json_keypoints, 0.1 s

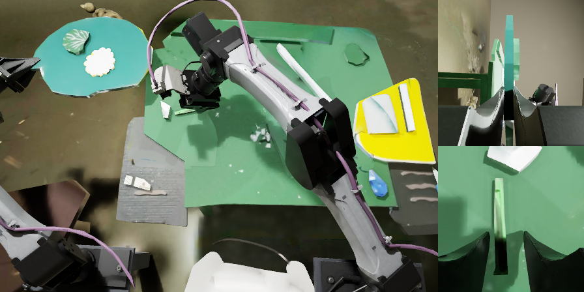R 396 87 4, -14 54 -83, 95 32 4, 39. L 479 507 42, 81 -58 -3, 4 0 100, 9. Camera 57 -5 714, 31 4 -95, 5 -100 -3
{"right": {"points": [412.8, 23.0, 103.8, 367.9, 77.9, 2.6, 423.7, 96.4, 5.1]}, "left": {"points": [381.7, 576.4, 45.1, 479.8, 506.6, 55.9, 478.7, 506.6, 27.1]}}

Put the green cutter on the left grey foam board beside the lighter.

{"right": {"points": [411.2, 24.1, 103.9, 384.6, 85.0, 3.4, 403.6, 91.3, 4.2]}, "left": {"points": [381.9, 576.3, 44.9, 479.7, 506.4, 51.3, 479.0, 506.4, 31.3]}}
